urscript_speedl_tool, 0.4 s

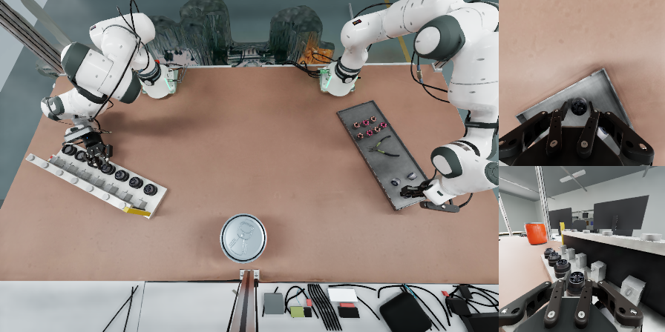R -725 873 314, 45 20 -87, -89 0 -46, 35. L 734 919 177, 0 100 0, -99 0 16, 50. Camera 943, -2 94 33, 100 2 0

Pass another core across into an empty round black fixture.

speedl(in_tool([0.000, 0.000, 0.000, -0.01, 0.00, -0.01]), a=5) # right
rq_move(255) # right
speedl(in_tool([0.000, 0.001, 0.000, 0.00, 0.00, 0.00]), a=5) # left
rq_move(110) # left
